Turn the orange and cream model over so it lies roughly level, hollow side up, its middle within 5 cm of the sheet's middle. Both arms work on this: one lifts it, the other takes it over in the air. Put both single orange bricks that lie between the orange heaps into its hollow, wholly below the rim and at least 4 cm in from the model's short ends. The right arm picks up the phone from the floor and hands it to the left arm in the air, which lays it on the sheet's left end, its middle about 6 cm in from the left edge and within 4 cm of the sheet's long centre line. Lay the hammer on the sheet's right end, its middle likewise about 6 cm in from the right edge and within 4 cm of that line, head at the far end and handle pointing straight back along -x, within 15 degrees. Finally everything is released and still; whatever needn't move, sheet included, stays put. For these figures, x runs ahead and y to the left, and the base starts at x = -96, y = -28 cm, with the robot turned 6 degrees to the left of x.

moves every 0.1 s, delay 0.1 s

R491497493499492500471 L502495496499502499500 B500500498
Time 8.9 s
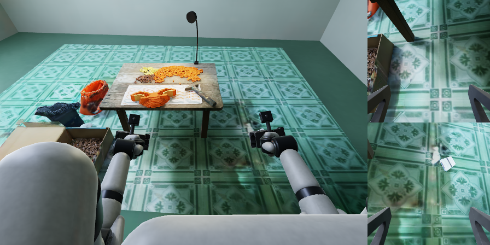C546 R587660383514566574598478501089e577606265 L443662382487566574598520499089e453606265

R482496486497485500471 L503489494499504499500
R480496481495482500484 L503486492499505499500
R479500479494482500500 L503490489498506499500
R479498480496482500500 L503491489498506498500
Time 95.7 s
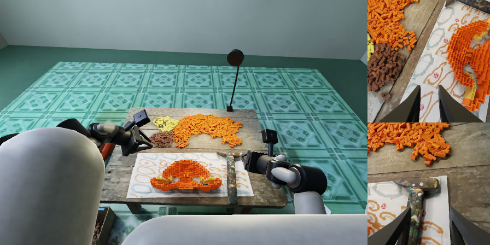C546 R558641346478568570596530501043e561610232 L472627351566570526537500407020e411553263

B501481500
B501481500
B501481500
B501481500
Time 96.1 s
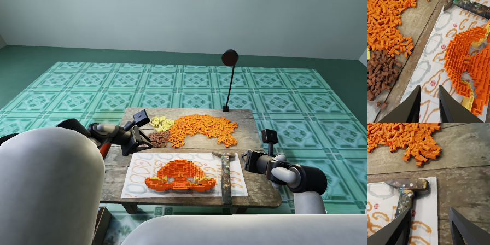C546 R558642343478568570596530502043e562612229 L472628347566570526537500407020e412554258

B501481500
B502481500
B502486500
B502491500
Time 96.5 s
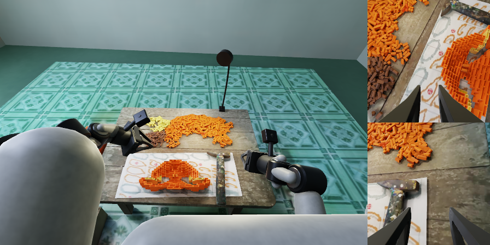C545 R560640347478568570596530502043e563610233 L474626351566570526537500407020e413552262

hold
hold
hold
hold
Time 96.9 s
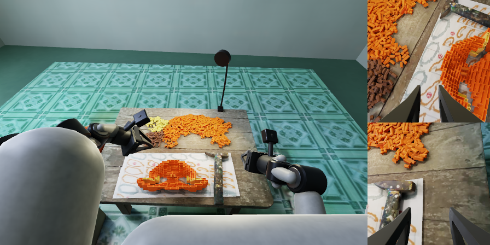C545 R554639341479568570596530500043e556609227 L468626346566570525536500407020e407552258

R514500498500502499540
R529500495499505499540
R538501493498506499532
R519499496499503500513
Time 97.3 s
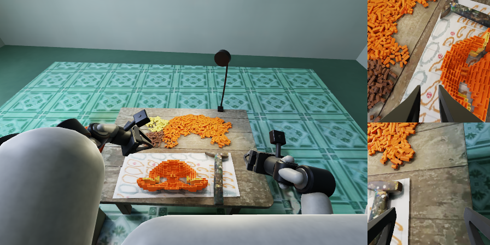C545 R565640339484570570596528495085e557609226 L468626346566570525536500407020e407552258

R520499497500503500505
R527499496499505500500e509499499
R538500493498507498500e511498499
R522502495498504498500
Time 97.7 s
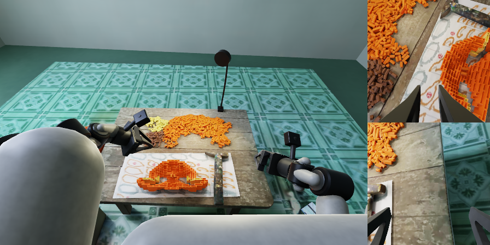C545 R574640337487570570595528488089e559609226 L468626346566570525536500407020e407552258

R523501497499504499500
R530501496499505499500
R539501494498506499500
R520501497499503500500
